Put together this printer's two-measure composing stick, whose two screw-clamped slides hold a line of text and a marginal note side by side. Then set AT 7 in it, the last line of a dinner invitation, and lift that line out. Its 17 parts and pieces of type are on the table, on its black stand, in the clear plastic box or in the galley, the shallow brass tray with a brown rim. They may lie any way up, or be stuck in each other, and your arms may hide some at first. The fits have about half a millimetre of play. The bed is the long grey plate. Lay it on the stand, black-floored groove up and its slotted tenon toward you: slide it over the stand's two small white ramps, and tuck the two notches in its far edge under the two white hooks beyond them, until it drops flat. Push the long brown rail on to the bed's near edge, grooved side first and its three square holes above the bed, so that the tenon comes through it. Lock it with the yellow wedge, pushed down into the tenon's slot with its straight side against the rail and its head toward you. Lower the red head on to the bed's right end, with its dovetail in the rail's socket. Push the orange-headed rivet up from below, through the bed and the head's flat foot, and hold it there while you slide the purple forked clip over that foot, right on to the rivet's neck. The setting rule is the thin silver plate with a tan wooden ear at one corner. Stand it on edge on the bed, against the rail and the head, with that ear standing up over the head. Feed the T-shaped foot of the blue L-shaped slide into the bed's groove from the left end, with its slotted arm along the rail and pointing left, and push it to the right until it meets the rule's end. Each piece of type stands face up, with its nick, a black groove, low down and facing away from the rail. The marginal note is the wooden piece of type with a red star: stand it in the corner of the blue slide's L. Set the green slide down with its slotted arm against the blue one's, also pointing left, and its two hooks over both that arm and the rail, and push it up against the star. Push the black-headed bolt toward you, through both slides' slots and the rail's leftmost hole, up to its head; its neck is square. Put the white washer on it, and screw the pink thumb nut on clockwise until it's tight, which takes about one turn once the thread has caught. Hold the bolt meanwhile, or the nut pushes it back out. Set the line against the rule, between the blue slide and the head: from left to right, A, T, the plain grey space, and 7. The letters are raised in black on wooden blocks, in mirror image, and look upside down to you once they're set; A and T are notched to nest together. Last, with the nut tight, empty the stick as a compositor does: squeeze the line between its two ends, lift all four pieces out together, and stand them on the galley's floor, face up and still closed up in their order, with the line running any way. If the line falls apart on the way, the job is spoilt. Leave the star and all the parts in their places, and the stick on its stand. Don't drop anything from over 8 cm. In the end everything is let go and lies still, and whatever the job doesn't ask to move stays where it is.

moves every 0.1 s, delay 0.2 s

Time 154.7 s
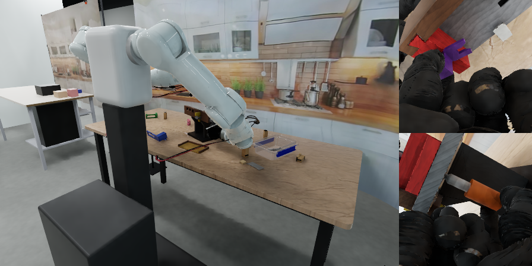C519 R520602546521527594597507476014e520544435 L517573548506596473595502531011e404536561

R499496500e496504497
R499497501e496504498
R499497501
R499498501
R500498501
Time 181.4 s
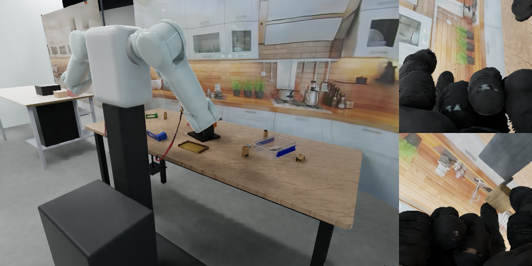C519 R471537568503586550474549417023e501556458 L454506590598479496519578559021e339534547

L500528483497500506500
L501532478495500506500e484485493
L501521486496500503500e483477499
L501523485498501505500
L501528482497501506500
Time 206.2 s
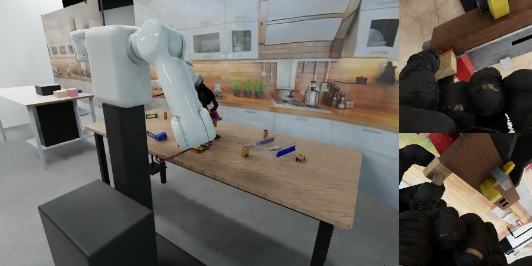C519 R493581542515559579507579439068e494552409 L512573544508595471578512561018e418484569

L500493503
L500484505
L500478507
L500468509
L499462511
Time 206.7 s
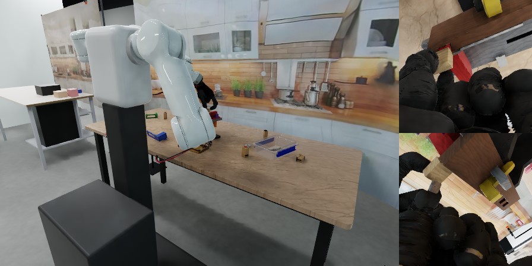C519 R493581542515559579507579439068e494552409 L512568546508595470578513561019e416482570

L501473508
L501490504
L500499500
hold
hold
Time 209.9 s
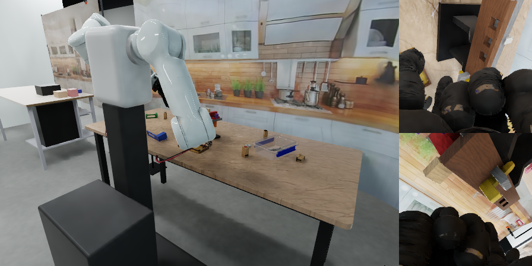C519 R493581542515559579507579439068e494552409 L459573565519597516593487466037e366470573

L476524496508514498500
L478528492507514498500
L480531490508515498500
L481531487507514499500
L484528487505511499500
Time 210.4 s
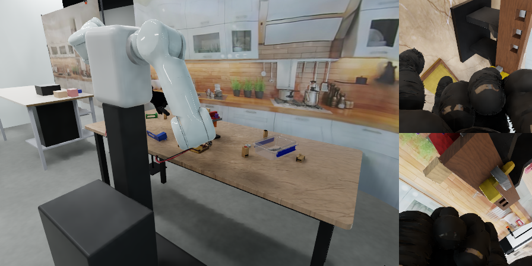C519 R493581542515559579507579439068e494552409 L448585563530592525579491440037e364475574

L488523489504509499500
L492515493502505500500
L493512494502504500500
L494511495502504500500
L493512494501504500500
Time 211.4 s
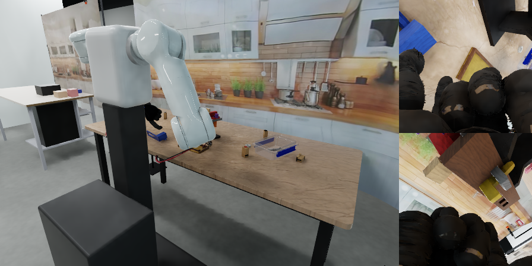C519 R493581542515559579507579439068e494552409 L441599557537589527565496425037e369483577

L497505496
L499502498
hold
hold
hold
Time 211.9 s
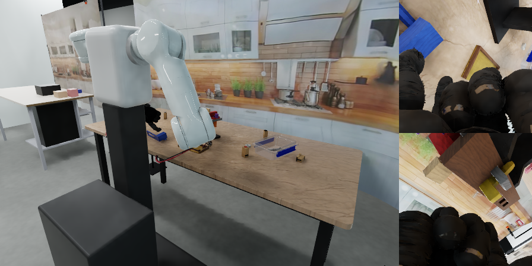C519 R493581542515559579507579439068e494552409 L440600556537589528564497424037e370485578

L503510502501501499500
L506517505
L505517504
L505514502500501500500
L505512502
L504510502
L502507501
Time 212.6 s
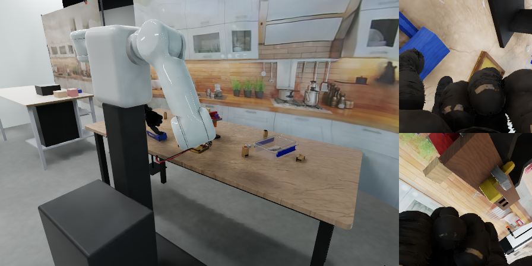C519 R493581542515559579507579439068e494552409 L443608559539588529563497423037e374490579

L502506501
L503506501
L503506501
L502506501
L502506501
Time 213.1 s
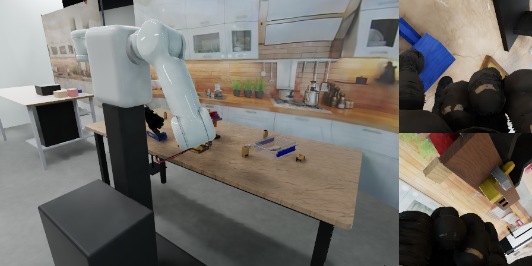C519 R493581542515559579507579439068e494552409 L444611560539588528563497423037e377493579

L502503501500500500493
L501501500500500500493
hold
hold
hold
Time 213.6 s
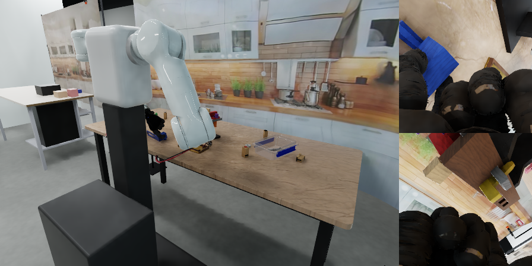C519 R493581542515559579507579439068e494552409 L444613560539588529563497422033e378495579

hold
L500499500500500500494
L500500500500500500494
hold
hold
hold
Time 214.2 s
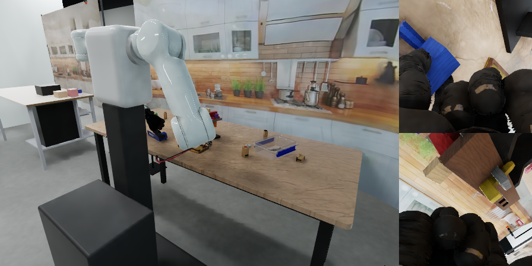C519 R493581542515559579507579439068e494552409 L445613560539588529563497422028e378495579

hold
L500500500500500500476
L500500500500500500476
L500500500500500500476
hold
hold
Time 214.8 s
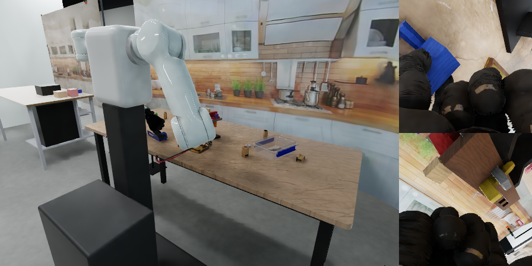C519 R493581542515559579507579439068e494552409 L445612560538588528563498422028e377493579

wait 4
L500491500
L500482500
L501477500
L501477501
L500486501
L500495501
hold
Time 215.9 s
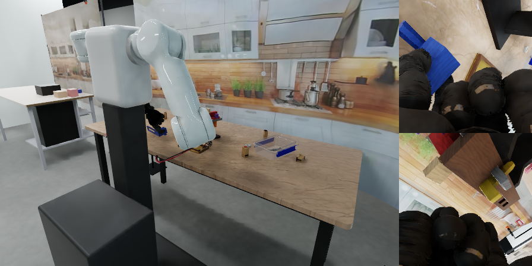C519 R493581542515559579507579439068e494552409 L445604560539588529563497422028e374487578

hold
L501484506500501501490
L503468513499501502490
L510456524499501502490
L513454529499501502490
L518465532499501501490
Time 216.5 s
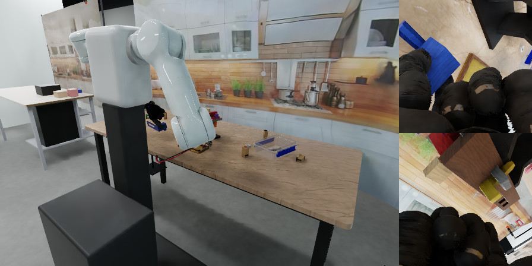C519 R493581542515559579507579439068e494552409 L445594564535590525562498421028e372481577

L519478534499501501490
L519485532500502502490
L520489531500502502490
L521493531499502503490e517508504
L520496531498501503490e518512504
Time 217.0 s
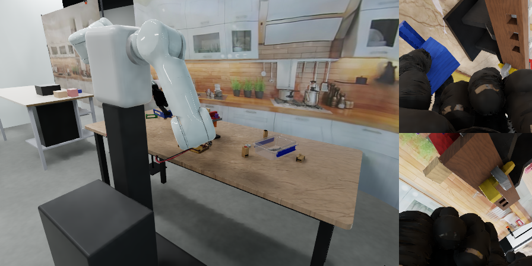C519 R493581542515559579507579439068e494552409 L455582580532592521559498420028e376475576

L522496531498501502490
L521497531499501502490
L521497531499501502490
L521498530499501503490
L522498530499501503490
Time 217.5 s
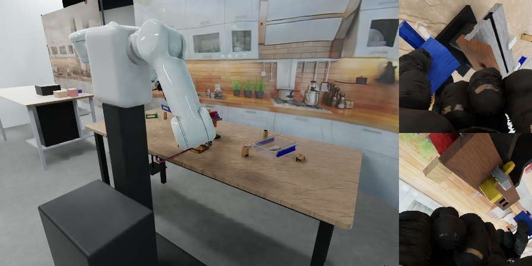C519 R493581542515559579507579439068e494552409 L464579594529594517558497419028e386480577

L522498528499502502490
L514500518
L513501513
L515499512499500501490
L517498512
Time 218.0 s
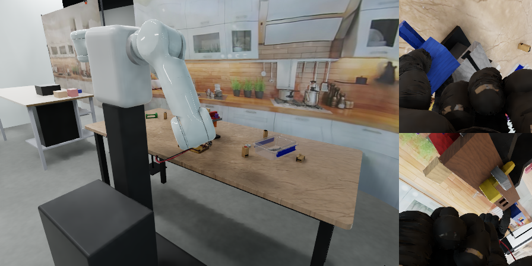C519 R493581542515559579507579439068e494552409 L473578607525596514557497418028e400490577

L514500509
L509501506500500501490
L507501500
L507500496
L506500493
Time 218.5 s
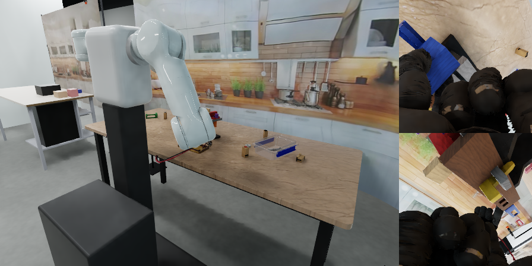C519 R493581542515559579507579439068e494552409 L478578610524596514557498418028e406495575

L506499493e496499501
L505498493e496500501
L506498494
L503499497
hold
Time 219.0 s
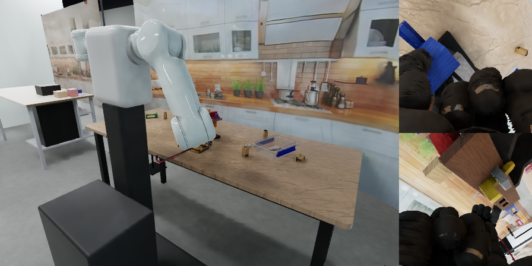C519 R493581542515559579507579439068e494552409 L480578607524596514557498418028e405495575

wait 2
L502499498
L504498497
L504498496
L504498496
L503499497
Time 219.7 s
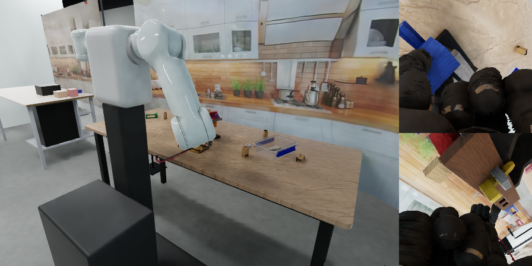C519 R493581542515559579507579439068e494552409 L481577606524596514557498418028e405494575

L502499499
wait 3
L501500499
L502500498
L502500497
L502500497
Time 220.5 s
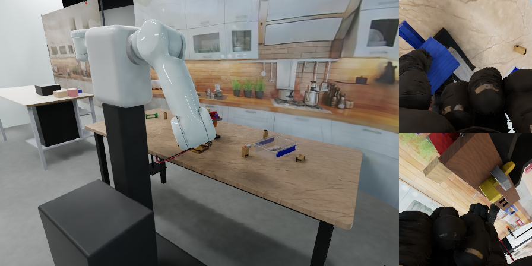C519 R493581542515559579507579439068e494552409 L482577605524596514557498418028e406493575

L502500497
L502500497
L502500497
L502499497
L502499497
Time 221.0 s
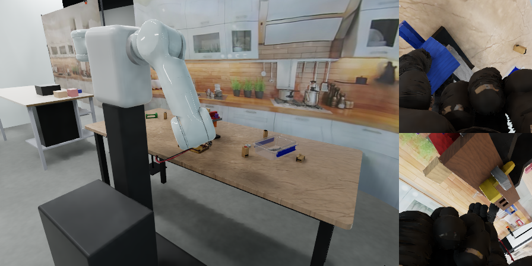C519 R493581542515559579507579439068e494552409 L483577604524596514557498418028e406493575

L503499497
L502499498
L502499498
L501499498
hold
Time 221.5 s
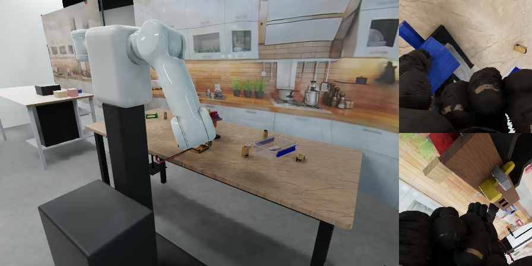C519 R493581542515559579507579439068e494552409 L483577603524596514557498418028e406492575

hold
hold
hold
L503499498
L504499495
L505499494
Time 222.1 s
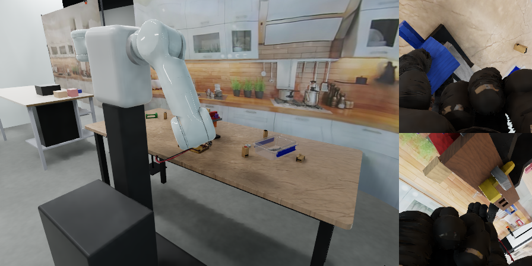C519 R493581542515559579507579439068e494552409 L483577602524596514557498418028e406492575

L505499493
L505500493
L505500493
L503499496
L502499498
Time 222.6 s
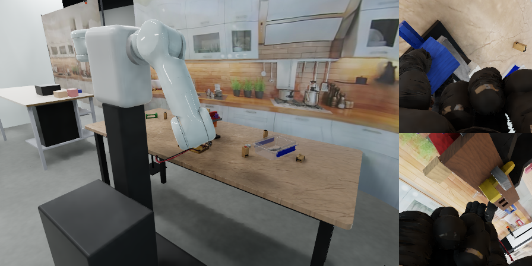C519 R493581542515559579507579439068e494552409 L486577600524596514557498418028e406491575

hold
hold
L502500497
L504500495
L504499494
L504499494
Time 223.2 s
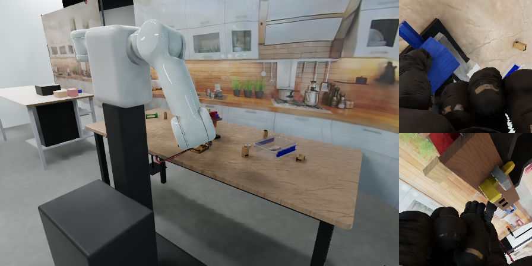C519 R493581542515559579507579439068e494552409 L486577598524596514557498418028e406491575

L504499494
L504500494
L505500494
L505499494
L504499494
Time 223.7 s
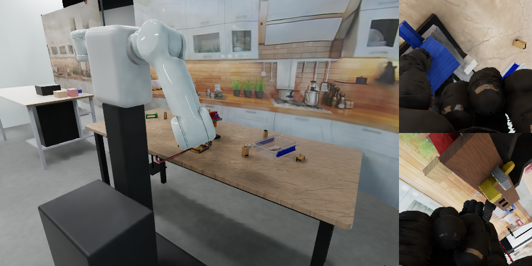C519 R493581542515559579507579439068e494552409 L488577596524596514557498418028e406490575

L504499494
L503499496
L502499498
hold
hold
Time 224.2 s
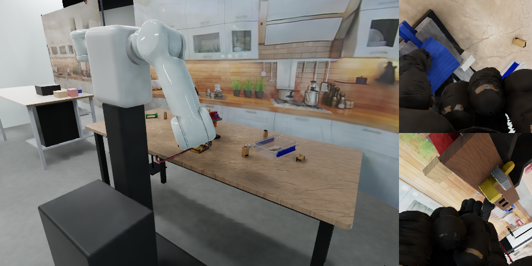C519 R493581542515559579507579439068e494552409 L489577594524596514557498418028e406489575

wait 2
L501500499500501499514
L501500499500501499508
L501500500500500500505
L498502502
L497503502
L497502501
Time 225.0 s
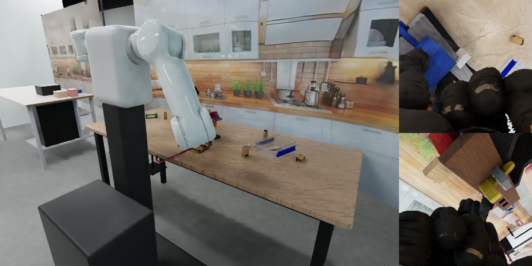C519 R493581542515559579507579439068e494552409 L490576594525596513556497417030e407489575

L499502498
L502502496
L503501495
L503500494
L504499493
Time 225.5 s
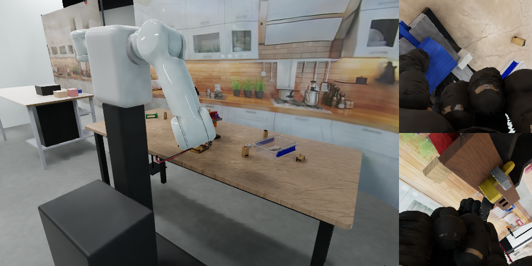C519 R493581542515559579507579439068e494552409 L490577593524596514556498417030e407489575

L504499494
L504499495
L502499496
L501500497
hold
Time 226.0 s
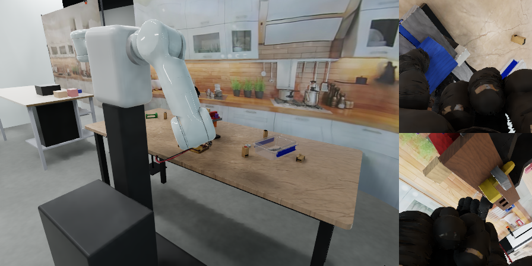C519 R493581542515559579507579439068e494552409 L492577591524596514556498417030e407488574

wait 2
L504500494
L507500490
L508499488
L505499493
L503499494
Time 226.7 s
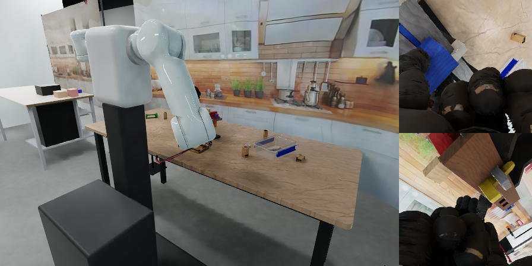C519 R493581542515559579507579439068e494552409 L494577588524596514556498418030e408488574

L504499494
L504499493
L504499494
L504500494
L504500495
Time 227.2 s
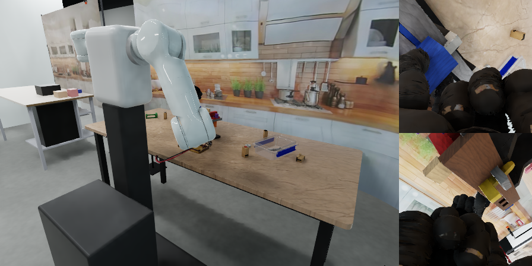C519 R493581542515559579507579439068e494552409 L495577585524596514557498418030e408487574

L503500495
L501500497
hold
hold
hold
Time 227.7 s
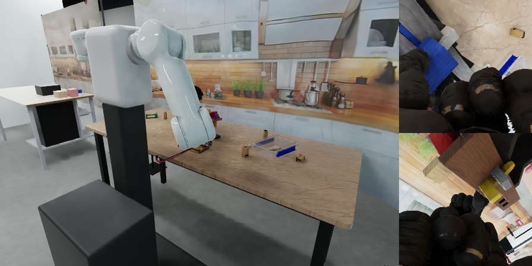C519 R493581542515559579507579439068e494552409 L496577584524596514556498417030e409487573

L506499495
L511498490
L513498486
L511499487
L507499492
L506499493
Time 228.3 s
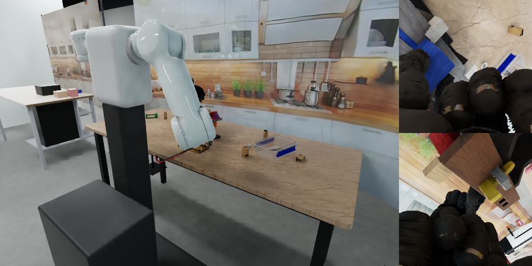C519 R493581542515559579507579439068e494552409 L501577580524596514557498418030e411487573

L505500493
L505500493
L504500494
L504500494
L503500495
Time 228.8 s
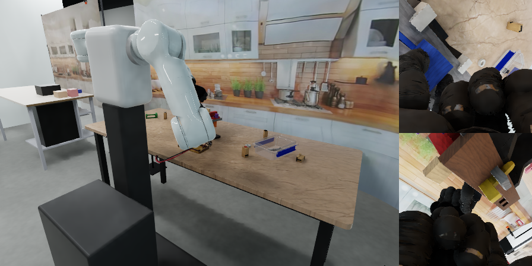C519 R493581542515559579507579439068e494552409 L503577577524596514557498418030e412486572

L502500496
L502500496
L502500497
L502500497
L501500498
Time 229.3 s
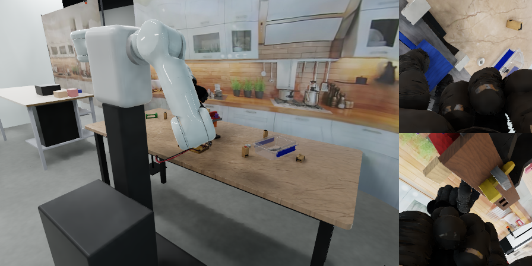C519 R493581542515559579507579439068e494552409 L504577575524596514556498417030e413486572

hold
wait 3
L502500498
L503500497
L503500496
L502500497
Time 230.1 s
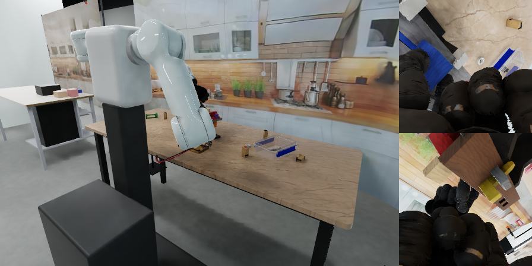C519 R493581542515559579507579439068e494552409 L505577574524596514556498417030e413486572

L501500498
hold
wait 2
L501500500500500500508
L503499502500500500508
L502499502
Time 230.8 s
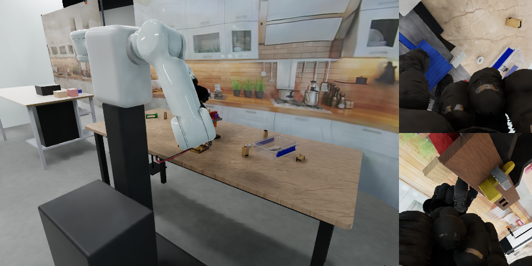C519 R493581542515559579507579439068e494552409 L506577573524596514556498417034e414486571

hold
L499497500
L499494500
L498485500
L496478500
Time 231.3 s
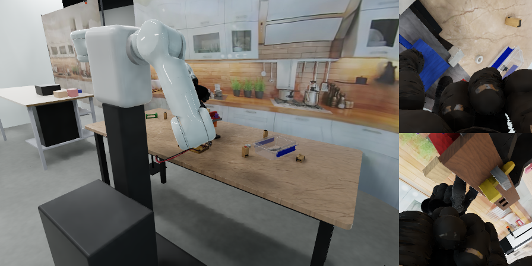C519 R493581542515559579507579439068e494552409 L506575573524596514556497417037e413484571

L495468499
L494462498
L497475499
L500491501
hold
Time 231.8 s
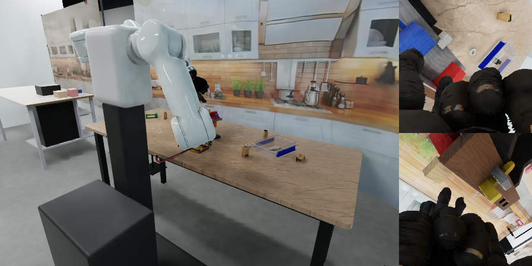C519 R493581542515559579507579439068e494551408 L504562571525596514556497417037e409477572

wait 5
R510496488498502502500
R519493477495505504500
R516494479495505502500
R514494478495505503500
R519493474494507505500
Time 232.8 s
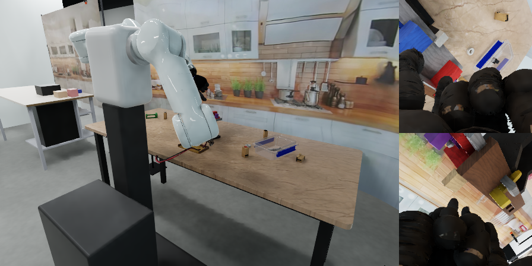C519 R498579536517563575500577436068e496547402 L504562571524596514556497417037e409476572

R521491472494508505500
R520491472493508505500
R520491472492508506500
R517492476494507505500
R516492476493508505492
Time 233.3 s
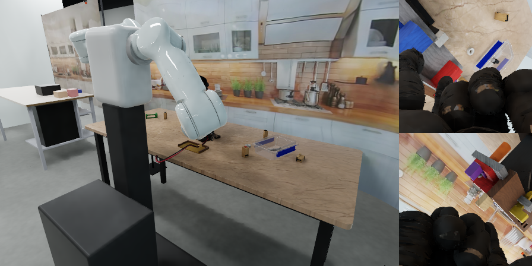C519 R509575522520574564482567428068e501535393 L504562571524596514556498417037e409476572

R519492473492510506492
R514492479494507504500
R513494479493506505494
R518492475492509507494
R513492481494506504500
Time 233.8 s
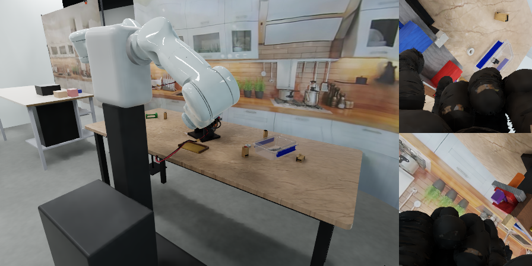C519 R518572510521583551464555425058e505520386 L504562571524596514556498417037e409476572

R512494480493506504494e494480489
R518494474491510507493e480484483
R515494480494508505500
R518498483494508505494
R525503480492510507494
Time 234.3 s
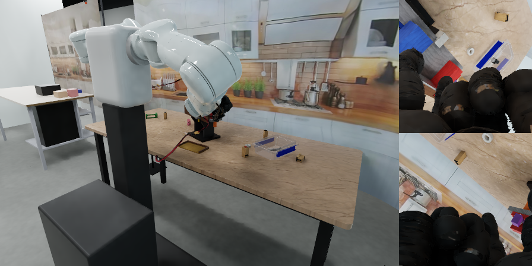C519 R528568499518592536446539425047e503511381 L504562571524596514556498417037e409476572

R521499486495508504500e480510493
R520508494494508504492e497516503
R525517500493510506492
R521514503495507504500
R517516508495506503500
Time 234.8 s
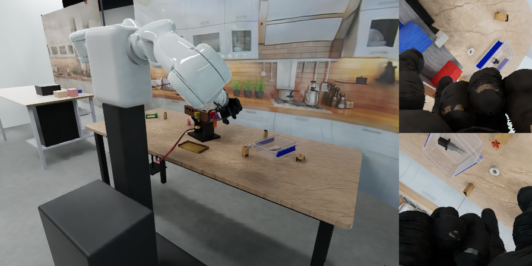C519 R538573493512597521432524431033e502513381 L504562571524596514556498417037e409476572

R517524512493508505500
R516522514494507504500
R518520515495506503500
R517521515495506504500
R515518515496506503500
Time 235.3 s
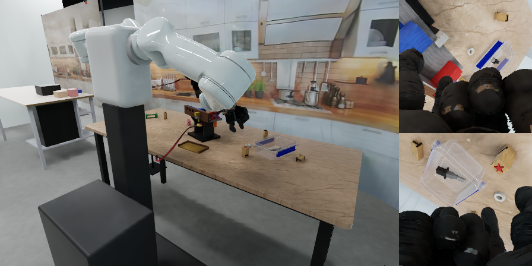C519 R545585497505599509421510439033e515518393 L504562571524596514556498417037e409476572

R512513514498505503500
R508512511498504503500
R507510508499503501500
R505509506499502501500
R505508504
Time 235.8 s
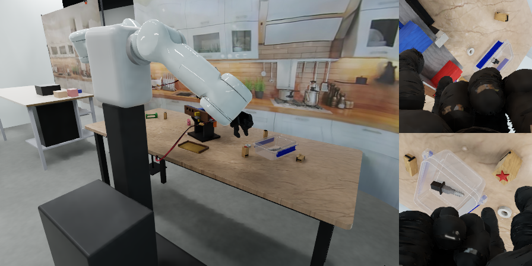C519 R551593502501600503416503445033e516530401 L504562571524596514556498417037e409476572

R504506504499501501500
R504506503
R504506503499502501500
R504506503
R502504503
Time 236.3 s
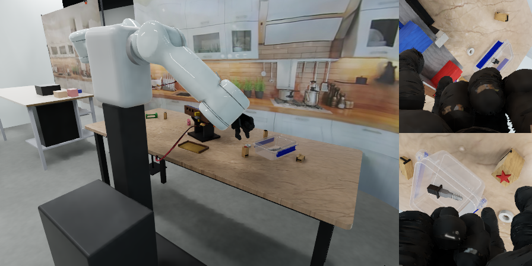C519 R553597504499600501415500447033e515534405 L504562571524596514556498417037e409476572

R501502501
hold
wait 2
R501511500499500500500
R501520500
R500520499499501501500
